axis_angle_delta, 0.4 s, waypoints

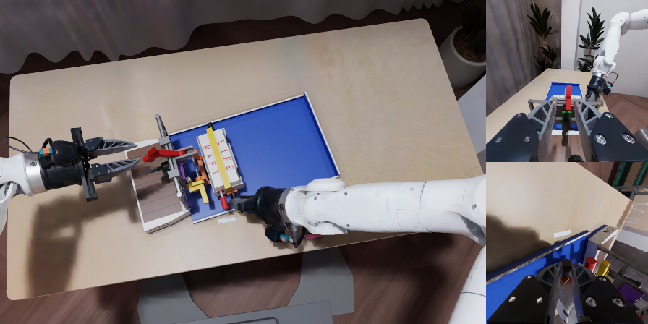R 393 -1 55, 30 65 -70, -13 76 64, 14. L 464 196 243, 17 -95 -28, -98 -19 5, 25. Camera 172 15 999, 31 -4 -95, -14 -99 0

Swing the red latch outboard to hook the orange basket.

right position: 0.0 0.0 0.0; rotation: 0.20 -0.59 -0.78 0.1; gripper: 0.0
left position: -0.7 0.4 -1.6; rotation: -0.24 -0.91 -0.32 3.0; gripper: 2.4
